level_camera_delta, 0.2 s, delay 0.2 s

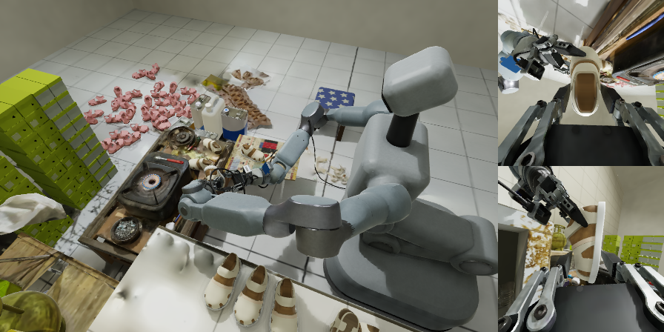R -133 875 631, -87 -29 -40, -36 -18 91, 56. L -144 827 619, 2 63 78, -98 18 -11, 53. Camera 1093, 0 77 64, 100 0 0

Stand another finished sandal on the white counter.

R500500500500500500524 L501500500500501500459
